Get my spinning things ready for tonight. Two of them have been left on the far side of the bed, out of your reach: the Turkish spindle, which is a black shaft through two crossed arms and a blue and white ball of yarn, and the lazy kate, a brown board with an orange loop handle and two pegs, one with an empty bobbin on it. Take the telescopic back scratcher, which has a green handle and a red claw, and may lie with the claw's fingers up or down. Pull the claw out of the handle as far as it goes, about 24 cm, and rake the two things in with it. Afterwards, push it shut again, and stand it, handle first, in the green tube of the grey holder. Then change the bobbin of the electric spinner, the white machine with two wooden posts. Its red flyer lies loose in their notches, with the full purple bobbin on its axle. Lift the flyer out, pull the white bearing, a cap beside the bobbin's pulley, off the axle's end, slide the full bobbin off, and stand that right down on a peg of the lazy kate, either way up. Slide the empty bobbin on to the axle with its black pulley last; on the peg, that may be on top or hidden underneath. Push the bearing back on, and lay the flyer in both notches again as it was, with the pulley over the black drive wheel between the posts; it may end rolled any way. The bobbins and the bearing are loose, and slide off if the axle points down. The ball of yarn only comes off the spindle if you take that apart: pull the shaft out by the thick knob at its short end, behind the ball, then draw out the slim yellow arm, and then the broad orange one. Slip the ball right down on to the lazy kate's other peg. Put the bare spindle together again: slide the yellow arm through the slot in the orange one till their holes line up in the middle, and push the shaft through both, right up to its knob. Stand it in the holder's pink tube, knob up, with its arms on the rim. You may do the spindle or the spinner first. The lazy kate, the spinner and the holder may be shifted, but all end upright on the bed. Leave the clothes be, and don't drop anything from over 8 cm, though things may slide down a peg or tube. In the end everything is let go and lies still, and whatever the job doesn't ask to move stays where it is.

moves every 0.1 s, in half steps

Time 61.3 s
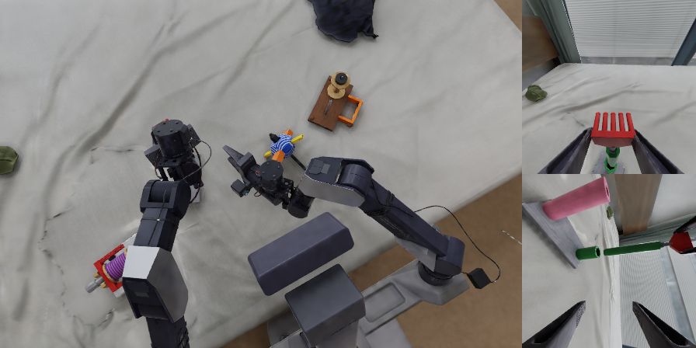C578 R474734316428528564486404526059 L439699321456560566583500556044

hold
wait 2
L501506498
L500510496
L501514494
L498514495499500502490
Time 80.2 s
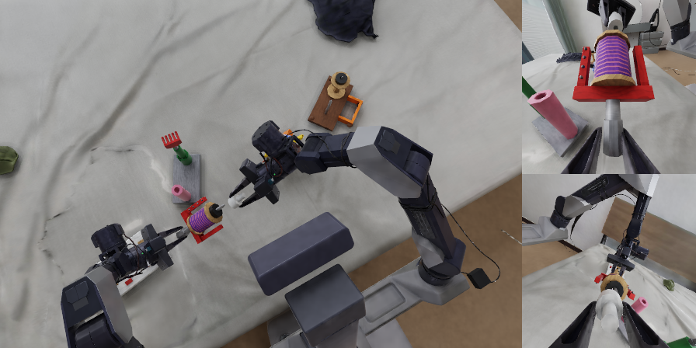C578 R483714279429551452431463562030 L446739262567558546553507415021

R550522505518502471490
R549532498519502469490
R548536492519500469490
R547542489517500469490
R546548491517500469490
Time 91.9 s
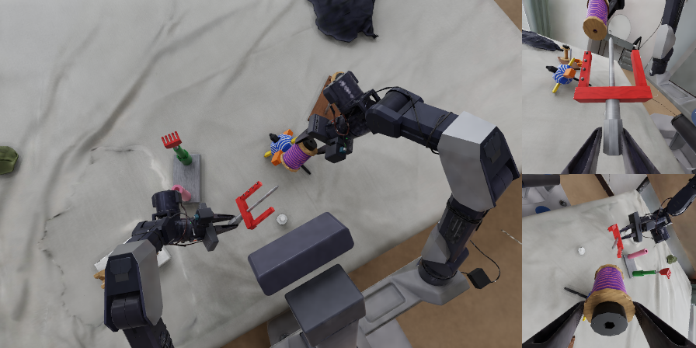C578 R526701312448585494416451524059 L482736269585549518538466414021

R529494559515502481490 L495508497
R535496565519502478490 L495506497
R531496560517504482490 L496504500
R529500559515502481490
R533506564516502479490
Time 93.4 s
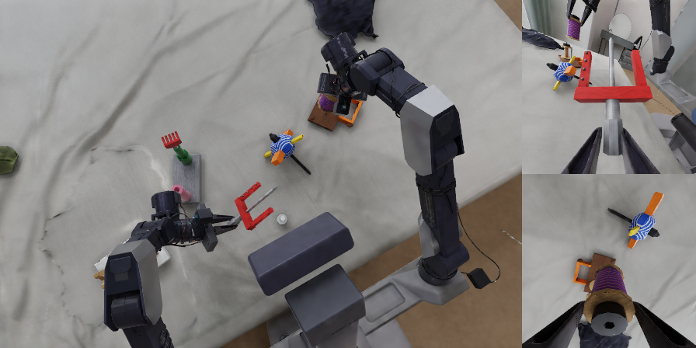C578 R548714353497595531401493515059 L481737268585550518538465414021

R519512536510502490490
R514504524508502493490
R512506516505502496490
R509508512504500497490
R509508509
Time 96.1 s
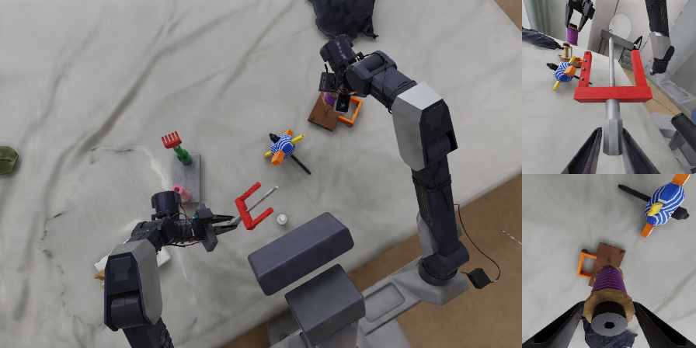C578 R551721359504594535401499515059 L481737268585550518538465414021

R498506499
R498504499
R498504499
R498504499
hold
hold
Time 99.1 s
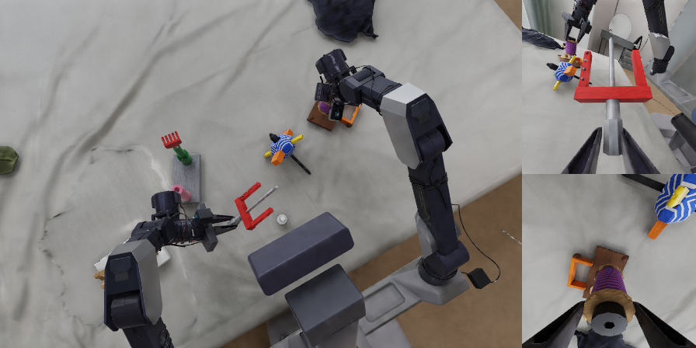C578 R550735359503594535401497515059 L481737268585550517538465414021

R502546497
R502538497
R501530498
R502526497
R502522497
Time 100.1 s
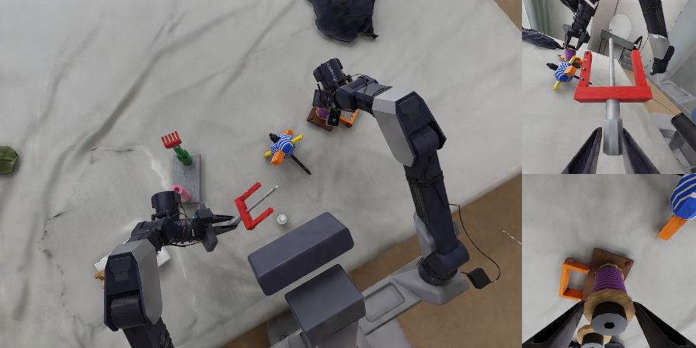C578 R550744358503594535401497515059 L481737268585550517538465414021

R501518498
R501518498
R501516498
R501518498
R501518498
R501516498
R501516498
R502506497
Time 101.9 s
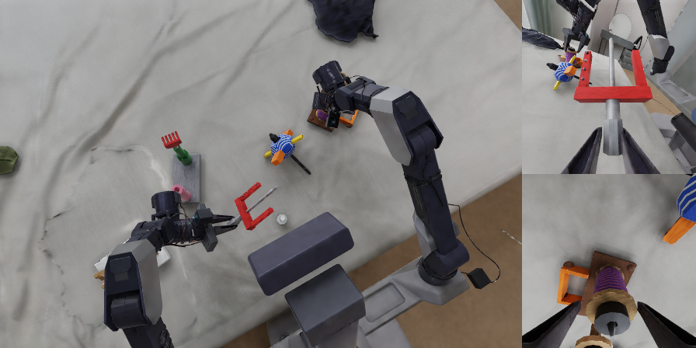C578 R551747357503594533401499515072 L481737268585550517538465414021

R497498505
R498498503
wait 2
R502464501503500499500 L513472518498496499490
R505430498504498500500 L525444537498492499490
R516434525512496500500 L534428546504494500490
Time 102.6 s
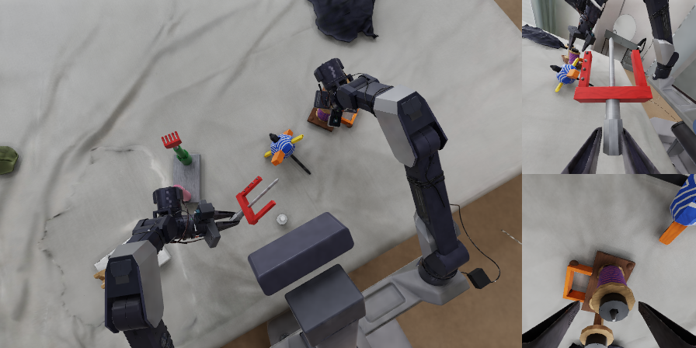C578 R551741358503594534401498514074 L484732272584550519542462418021

R522454547518496501500 L530434542505496498490
R530480549514498499500 L523448533503496499490
R527496533509496496500 L518460526
R520500522506498497500 L514470517503498499490
R514502519505498498500 L510476515
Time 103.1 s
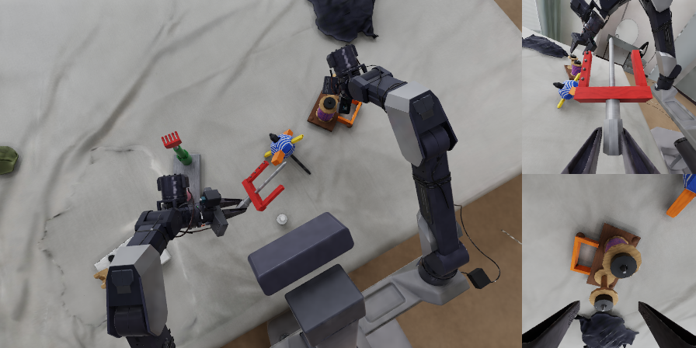C578 R556735367503589545401498511074 L488722278584550522544462419021

R513506518505498498500 L509478512
R512508516 L510478515503498499490
R510510510501498498500 L509480512
R510508510 L508482511
R509506512503498499500 L508482511502498501490
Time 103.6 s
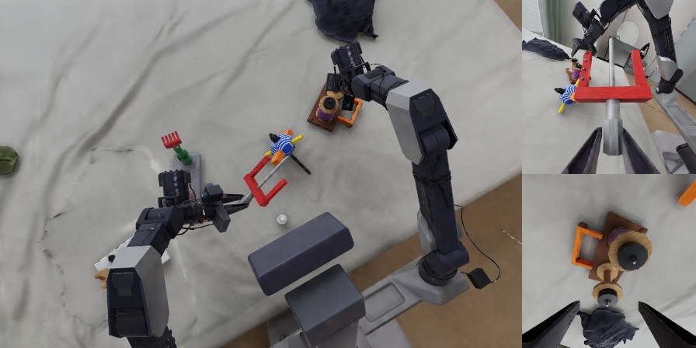C578 R558736371503588548400498510074 L489719281583550524545462419021

R510506515505498498500 L508482511
R507506508 L507484508
R506508501 L503488506
R503506499 L503494502
R503504499 L503494502
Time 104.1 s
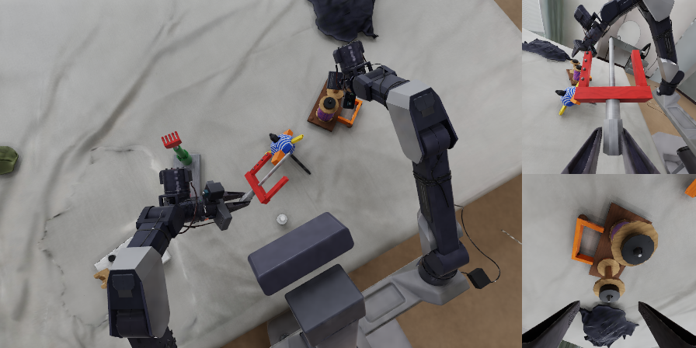C578 R559736373503587550400498509074 L490717282583550524546463419021

R501504498 L503494502
R501504498 L502496501
hold
hold
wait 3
R501518510
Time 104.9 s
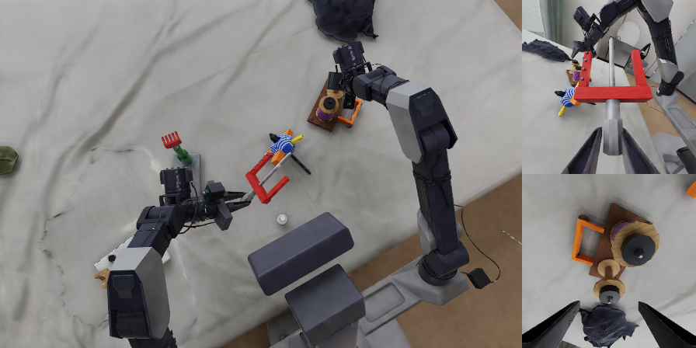C578 R559736373503587550400498509074 L490717282583550524546463419021

R502534517498498499500
R502532513
R501532510
R500528512499500497500
R499526513
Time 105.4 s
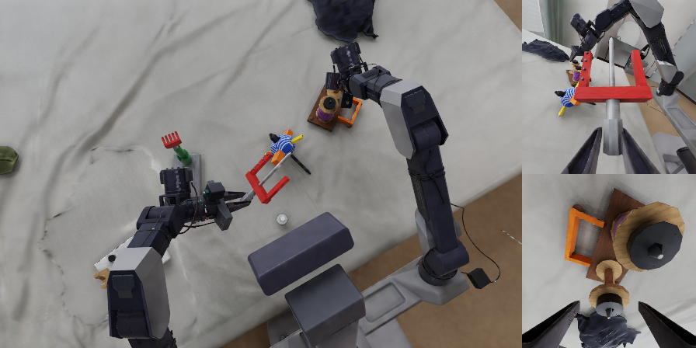C578 R559743376503587549400499508074 L490716282583550524546463419021

R501522510
R503518506
R502514508
R501514507500498500500
R501514507
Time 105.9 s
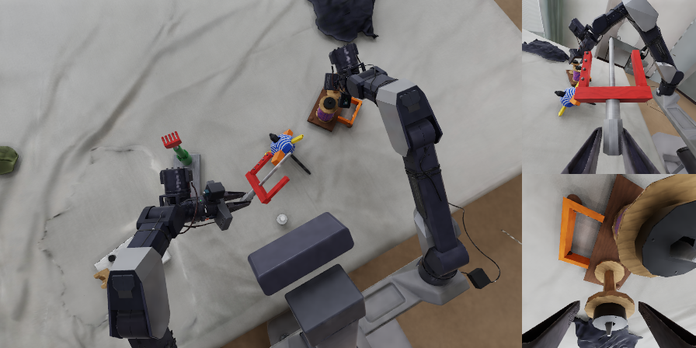C578 R560747378504587548400501507074 L490716282583550524546463419021

R501514507
R499512506
R500506504500500500460
R499502502500500500460
R499498502500500500460
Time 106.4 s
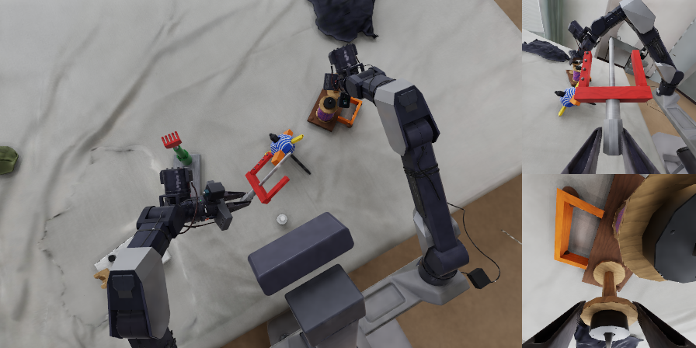C578 R560749379504587548400501507059 L490716282583550524546463419021

R499498502500500500460
R499498502500500500460
R499498502500500500460
hold
hold
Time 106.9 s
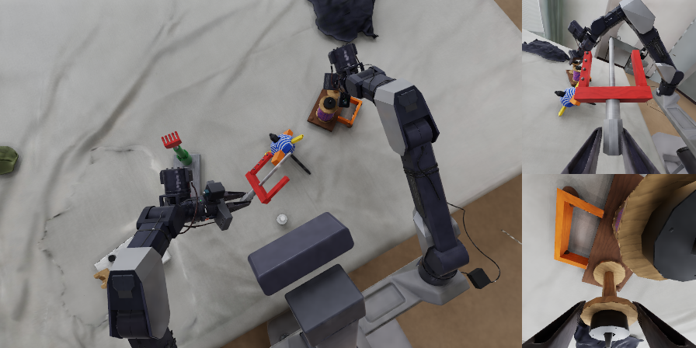C578 R560749379504588548400501507059 L490716282583550524546463419021

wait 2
R501466503
R501434503
R499408506
R497392510
R497390510
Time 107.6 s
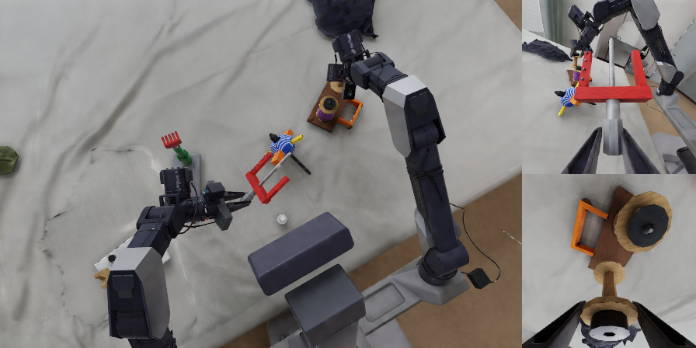C578 R560734379505588546400502507059 L490716282583550524546463419021

R498396508
R484408480495496513490
R469420453489492524490
R463424431485492528490
R457424421483490531490
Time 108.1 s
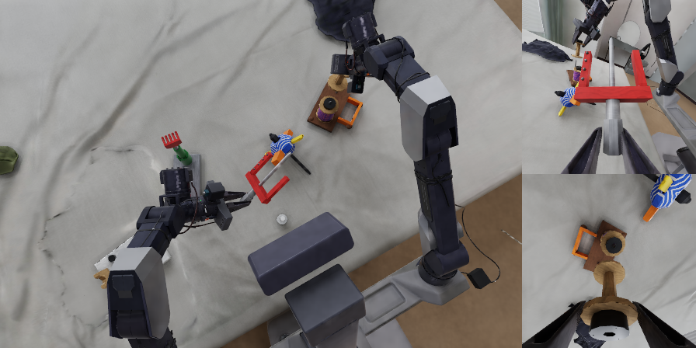C578 R554716369488592537401486502059 L490716282583550524546463419021

R455426416483490534490
R453426415482490536490
R454426413482488533490
R455426416482488533490
R454428413482488533490
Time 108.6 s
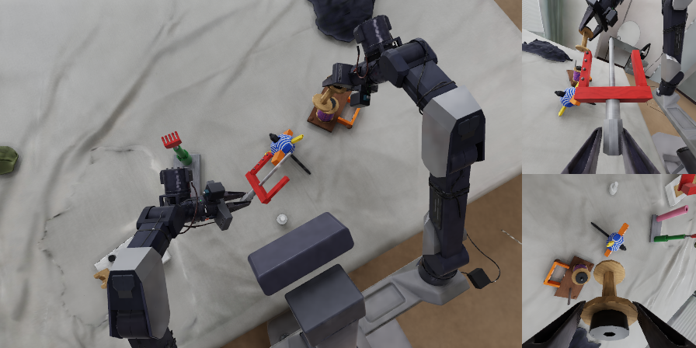C578 R543701349458589518409458498059 L490716282583550524546463419021

R454430413482490533490
R454430413482490533490
R455430411481488535490
R456432414482488533490
R458434415483488531490
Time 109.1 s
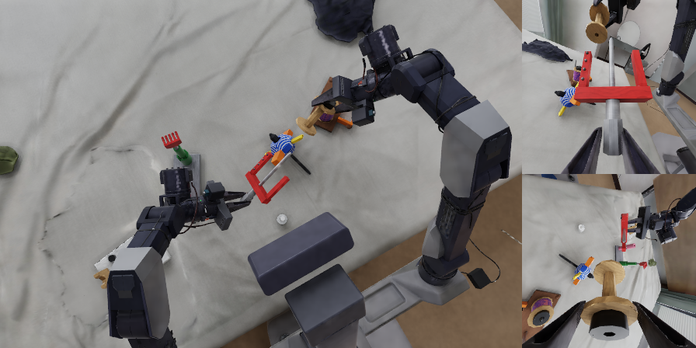C578 R532686328433574498426433501059 L490716282583550524546463419021

R469458440488492521490
R481482464495496509490
R487496479
R487500482498498503490
R489498483
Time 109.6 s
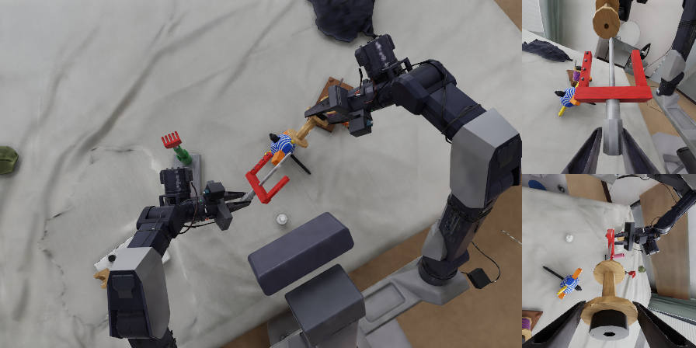C578 R528683321428569493431428502059 L490716282583550524546463419021

R489498483498498503490
R489496483
R493498487
R497496494
R497496496
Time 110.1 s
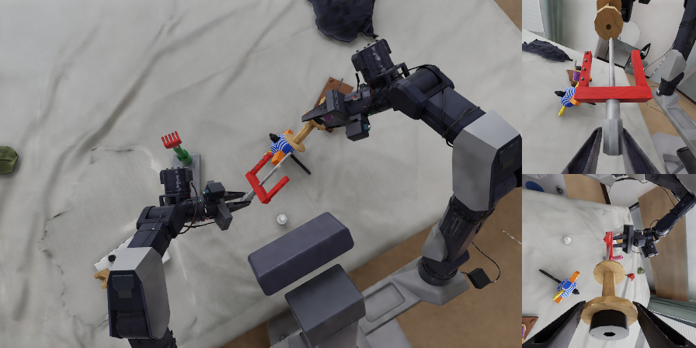C578 R526683319427568491431427502059 L490716282583550524546463419021

R499496497
R500496496
R499498497
R499498497
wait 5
R500506496498500503490
R500512491497502505490
R501516489495502504490
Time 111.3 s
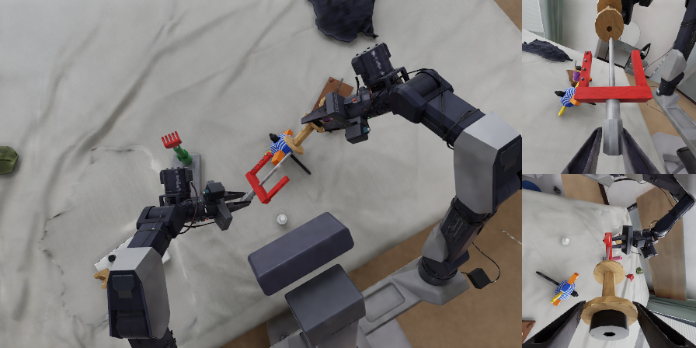C578 R526685317426567491433426503059 L490716282583550524546463419021

R501506494
R502506497498502503490
R501508494
R503512490496500503490
R501510494498500503490
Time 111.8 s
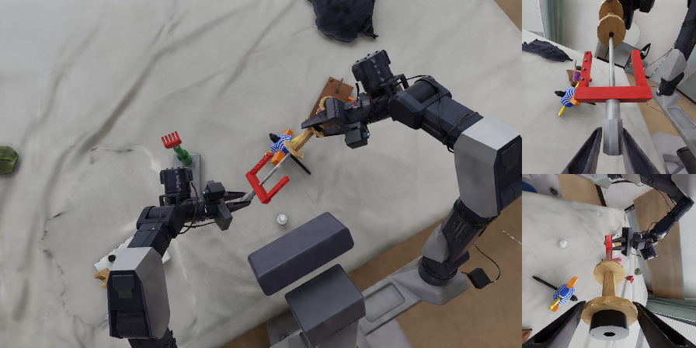C578 R526687316424564490435424505059 L490716282583550524546463419021

R503506499
hold
hold
hold
hold
hold
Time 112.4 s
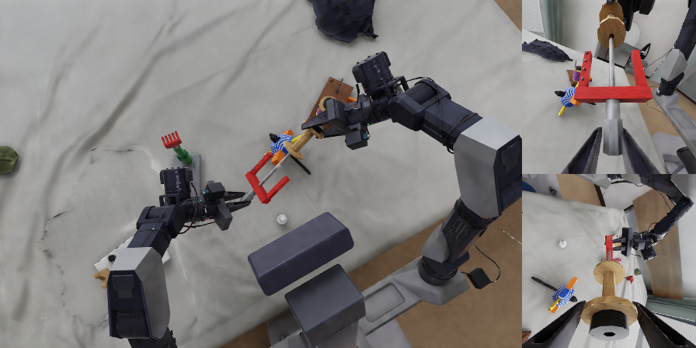C578 R526687315424564490436424506059 L490716282583550524546463419021

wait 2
R496504495
R490508492
R493508492
R491506491
R490506490
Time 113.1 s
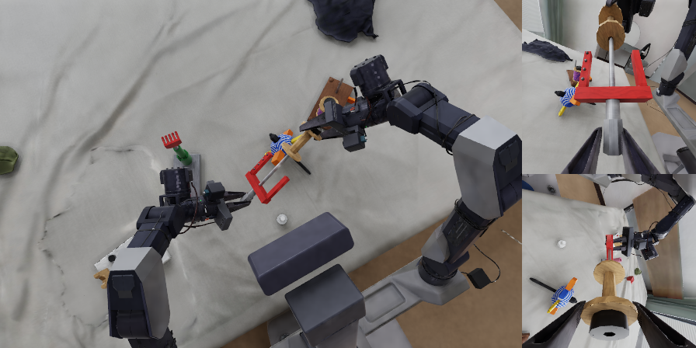C578 R525689314423564490436424506059 L490716282583550524546463419021

R490504490
R491506491
R490506490
R491506491
R494502494
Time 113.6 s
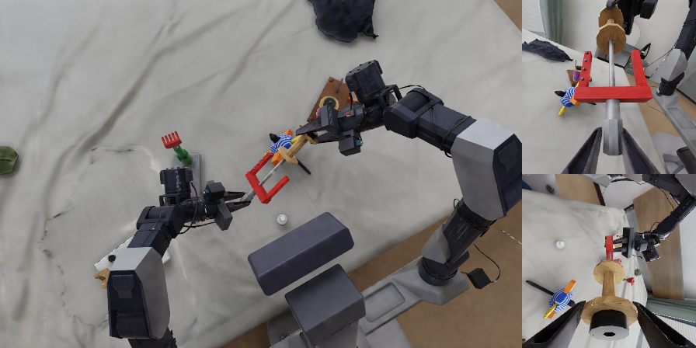C578 R523690313423564490436424506059 L490717282583550524546463419021

hold
hold
hold
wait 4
R484514484
R467526468
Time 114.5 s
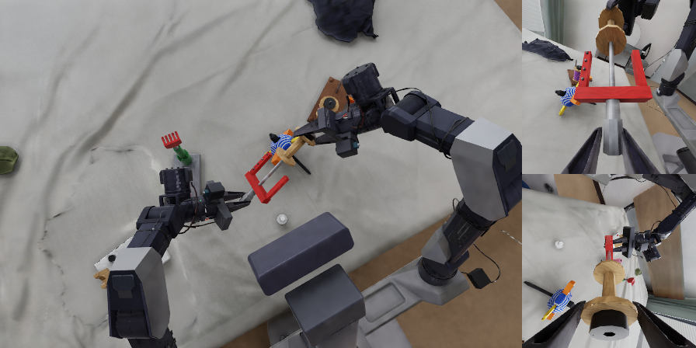C578 R521692311424564491436424506059 L490717282583550524546462420021

R458532456
R458532456
R473522471
R475518475
R474520477
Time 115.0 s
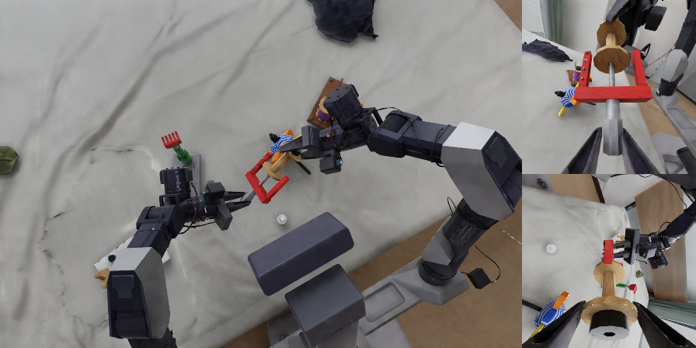C578 R513697304423564492436424506059 L491716282583550524546463419021

R473520474
R479516479
R484514484
R485512485
R486512488
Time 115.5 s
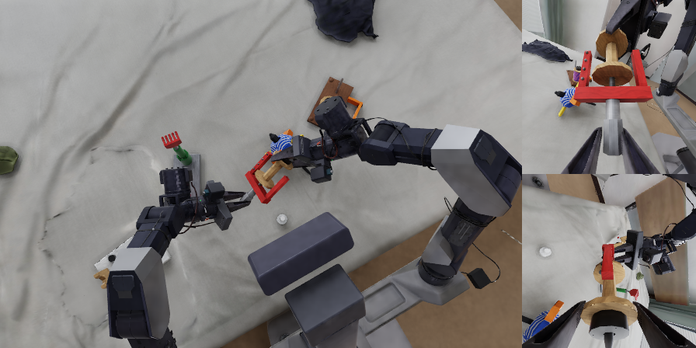C578 R509700300423564491436423505059 L490716282583550524546463419021

R488510489
R488510489
R488510489
R490508490
R494506494
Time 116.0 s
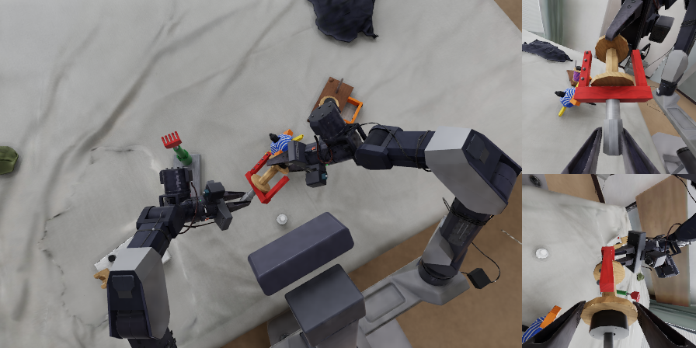C578 R507702298423564491436424505059 L490716282583550524546463419021

R497502498
hold
hold
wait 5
R500500500499500502516
R500500500499500502516
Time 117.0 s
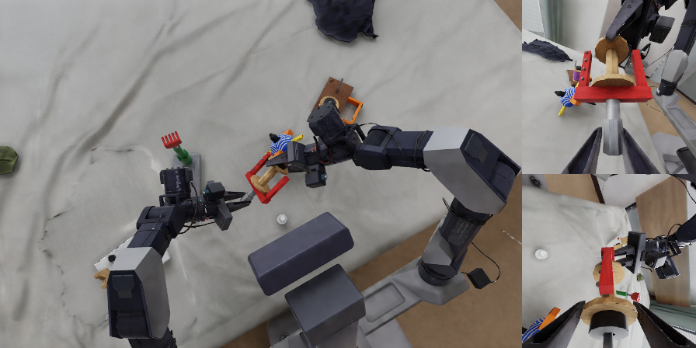C578 R507702298423563490436423505066 L490717282583550524546463419021

R500500500500500500513
hold
hold
hold
hold
R519486520
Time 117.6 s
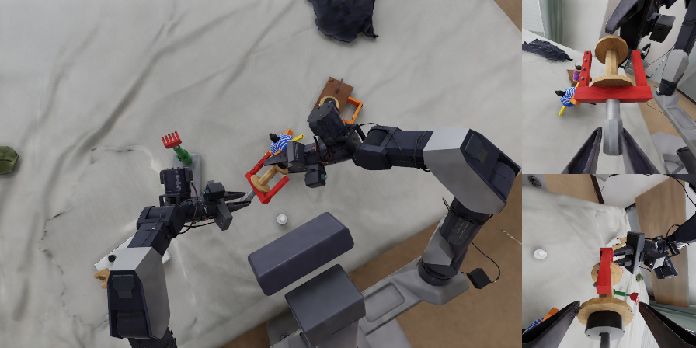C578 R507702298423563489436423506073 L490717282583550524546463419021

R539472537
R535472540
R534474551501504498482
R536484559497502494482
R539490570495502493490
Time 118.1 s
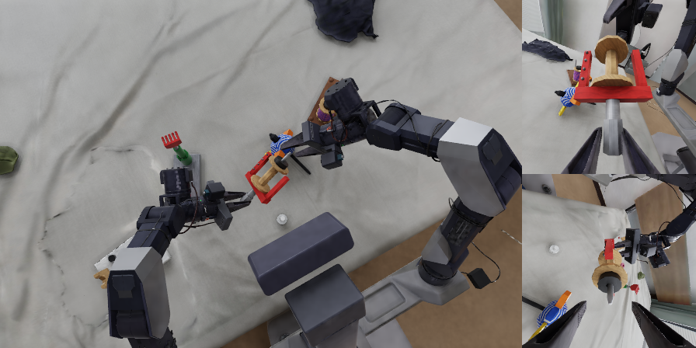C578 R516696308425565488434425506057 L490717282583550524546463419021

R532526559488504484500 L483518489507500499490
R526558549481506476500 L469538478516502500490
R515554531483504481500 L466540479510500503490
R508558511485502482500 L463542480511498504490
R503564495486502481500 L460544478521502503490
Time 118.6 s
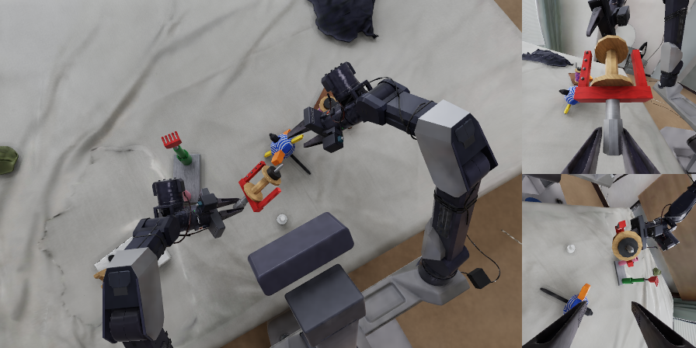C578 R521707316435574482424438517056 L485724278584547529544474414021

R499564490486502481500 L455552470517500502490
R495570481482500479500 L454556472516498504490
R494574474483500477500 L456556469518500505490
R494570474485500478500 L459552471516500504490
R498566467487500479500 L465544476511498504490
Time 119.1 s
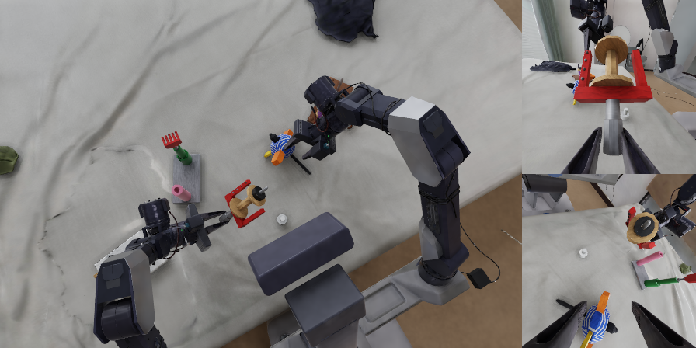C578 R520722311450582474414455525056 L475735271582544536544491410021

R499566461488498477500 L473536483510498503490
R502564455488498477500 L477532483508500502490
R500566450489498478500 L485520490
R500564447491496479500 L491512495
R497562443491496479500 L497504498
